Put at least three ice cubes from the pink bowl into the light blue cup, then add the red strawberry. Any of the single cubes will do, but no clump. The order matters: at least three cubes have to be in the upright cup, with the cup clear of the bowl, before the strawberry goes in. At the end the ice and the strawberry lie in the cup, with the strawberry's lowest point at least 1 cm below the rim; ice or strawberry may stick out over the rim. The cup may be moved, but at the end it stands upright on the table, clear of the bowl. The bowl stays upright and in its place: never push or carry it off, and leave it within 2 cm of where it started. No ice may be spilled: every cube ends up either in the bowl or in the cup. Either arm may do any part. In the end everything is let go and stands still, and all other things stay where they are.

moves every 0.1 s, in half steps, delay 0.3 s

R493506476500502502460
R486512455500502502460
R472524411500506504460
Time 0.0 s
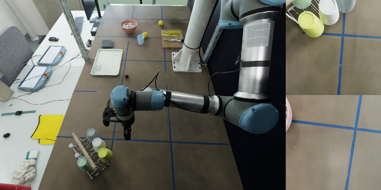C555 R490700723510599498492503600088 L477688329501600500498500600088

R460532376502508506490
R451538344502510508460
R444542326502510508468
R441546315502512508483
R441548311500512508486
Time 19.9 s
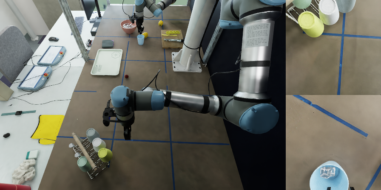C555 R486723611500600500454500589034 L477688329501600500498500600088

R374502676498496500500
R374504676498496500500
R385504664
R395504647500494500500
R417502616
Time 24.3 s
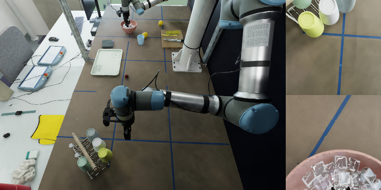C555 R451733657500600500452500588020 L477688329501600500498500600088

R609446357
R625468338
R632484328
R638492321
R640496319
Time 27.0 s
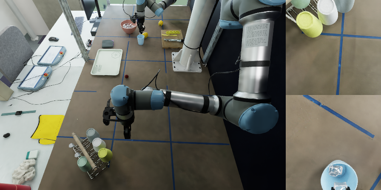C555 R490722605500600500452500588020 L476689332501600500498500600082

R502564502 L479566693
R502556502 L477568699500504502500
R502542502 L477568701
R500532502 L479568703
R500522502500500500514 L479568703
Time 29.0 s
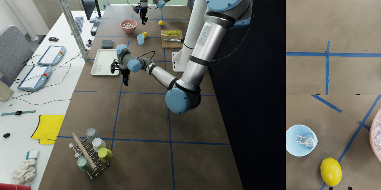C555 R498713639500600500452500588027 L463728446500600500504500600056

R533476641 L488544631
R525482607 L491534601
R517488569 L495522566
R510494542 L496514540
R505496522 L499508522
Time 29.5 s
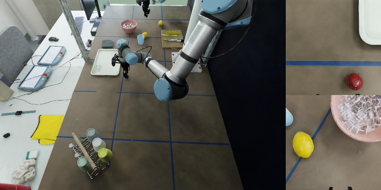C555 R505708669500600500452500588027 L460738473500600499505501600056

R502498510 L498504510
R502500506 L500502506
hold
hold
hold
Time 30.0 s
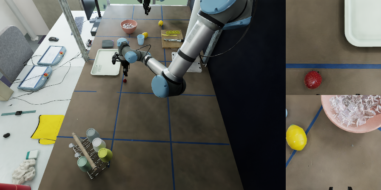C555 R506708674500600500452500588027 L460739478500600499505501600056

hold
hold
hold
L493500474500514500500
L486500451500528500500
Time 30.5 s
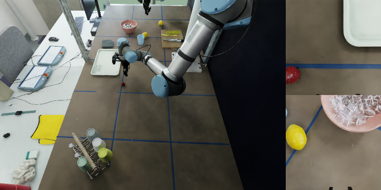C555 R506708674500600500452500588027 L460739479500600499505500600056

L476500419500542500500
L467498395500550500500
L467500389502554500500
L467504389502554500500
L472518405500550500500
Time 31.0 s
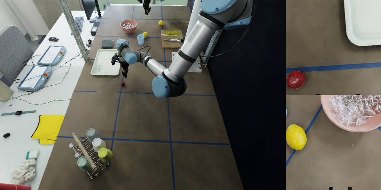C555 R506708674500600500452500588027 L458740474500600499514501599056

L476534421500546500500
L483550445500534500500
L488560465500522500500
L493560478500512500500
L497556488500506500500
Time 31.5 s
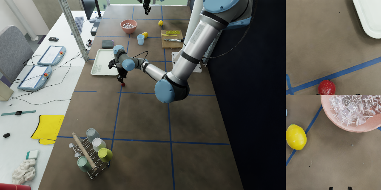C555 R506708674500600500452500588027 L454742460500600500540500592056

L500546494
L500534498
L500522500
L500512500
L500506500
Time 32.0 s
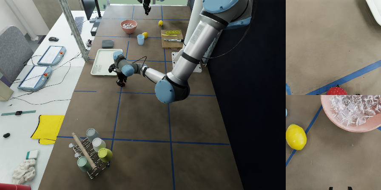C555 R506708674500600500452500588027 L453750456500600500547500588056

hold
hold
hold
hold
hold
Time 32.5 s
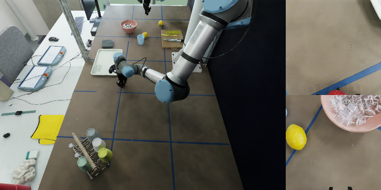C555 R506708674500600500452500588027 L453752456500600500547500588056

L500500500500500500460
L500500500500500500460
L500500500500500500460
hold
L500500500500500500460
L500500500500500500468
L500500500500500500470
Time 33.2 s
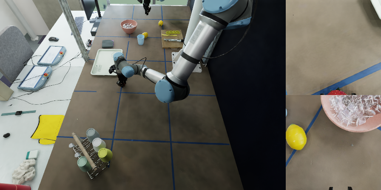C555 R506708674500600500452500588027 L453752456500600500547500588038

L500500500500500500470
L500500500500500500470
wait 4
L500472500
L500446500
L502398510
L505356518
L512340551
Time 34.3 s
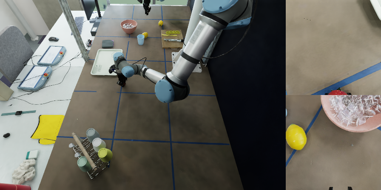C555 R506708674500600500452500588027 L453752456500600500547500588030

L522336583502502502490
L532360623502504504490
L539386656504506506490
L544422678504508506490
L551450696504508506490
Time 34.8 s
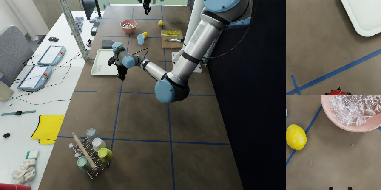C555 R506708674500600500452500588027 L455733462500600500547500588030

L552472704504508506490
L554484708502508506490
L554492710502506506490
L554498710502506504490
L554500710504506504490
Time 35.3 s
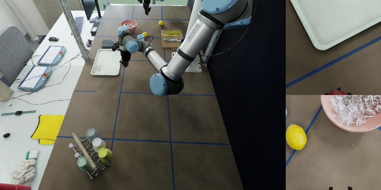C555 R506708674500600500452500588027 L461721488497600502550500586030

L554500710504506504490
L554500710504506506490
L554500712504508506490
L554500712504508506490
L554500712504508506490
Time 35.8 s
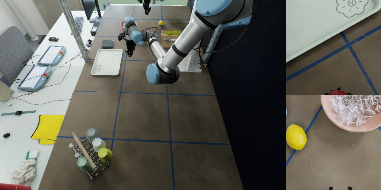C555 R506708674500600500452500588027 L469721520495600504553500585030

L556500712502508506490
L556500712502506506490
L556500712502506506490
L554498712504506506490
L554498710504508506490
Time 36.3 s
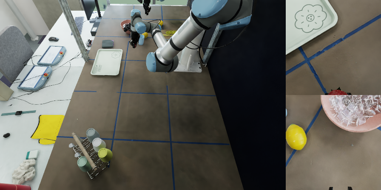C555 R506708674500600500452500588027 L477721551492600506557500582030

L554498710504508506490
L549498692504506504490
L546498674504506504490
L536498636
L529498605
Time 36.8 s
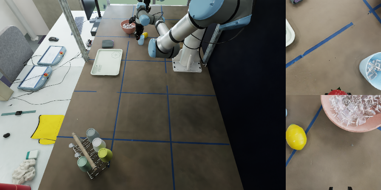C555 R506708674500600500452500588027 L484721583489599508560500580030

L519498567
L510498542
L505498522
L503498512
L502498506
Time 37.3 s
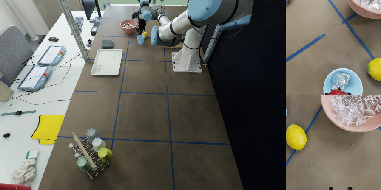C555 R506708674500600500452500588027 L490721602488599509561500579030

L500498504
hold
hold
hold
hold
